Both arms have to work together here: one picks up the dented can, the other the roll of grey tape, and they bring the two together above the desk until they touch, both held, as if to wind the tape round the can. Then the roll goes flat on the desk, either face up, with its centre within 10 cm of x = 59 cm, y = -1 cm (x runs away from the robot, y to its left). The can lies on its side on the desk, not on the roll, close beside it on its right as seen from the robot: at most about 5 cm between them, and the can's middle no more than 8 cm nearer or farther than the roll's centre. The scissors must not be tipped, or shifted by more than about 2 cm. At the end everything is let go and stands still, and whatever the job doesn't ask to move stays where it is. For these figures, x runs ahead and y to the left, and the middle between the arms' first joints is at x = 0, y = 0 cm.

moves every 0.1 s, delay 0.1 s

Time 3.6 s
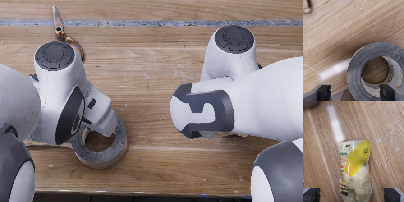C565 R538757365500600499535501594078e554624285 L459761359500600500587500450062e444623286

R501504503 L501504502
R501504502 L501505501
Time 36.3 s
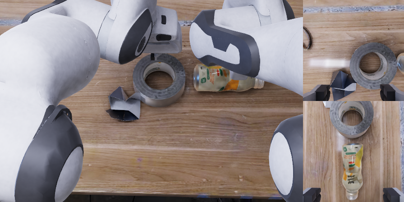C565 R548742392500600500502500600077e561628293 L493746391500600499600500498064e455633298

L501500503
L501500503
L501500502
L502500502
L502500502
L502500502
L502500502
L501500502
L501501502
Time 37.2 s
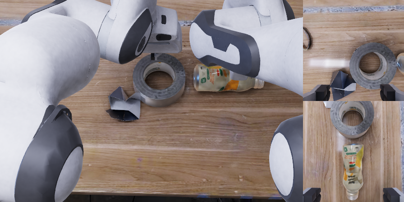C565 R548742392500600499502501600077e561628293 L494746391500600499600500498064e455633298

L501501502
L501501502
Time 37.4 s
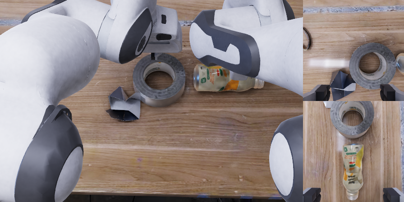C565 R548742392500600499502501600077e561628293 L494746391500600499600500498064e455633298

L501501502
L501501502
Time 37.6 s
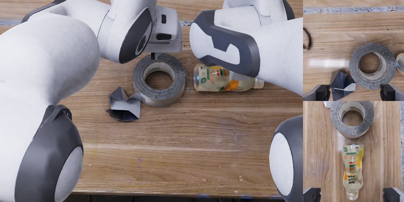C565 R548742392500600499502501600077e561628293 L494746391500600499600500498064e455633298

done
